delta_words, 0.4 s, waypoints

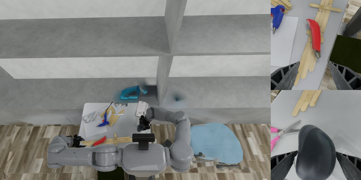R 23 1446 524, -39 90 -19, -44 -1 90, 66. L -478 1392 358, 45 87 20, 40 0 -92, 51. Camera 1510, -2 84 55, 100 3 0

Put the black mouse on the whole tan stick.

R left 143 up 2 near 67 cw 19 close 41 L right 0 open 1
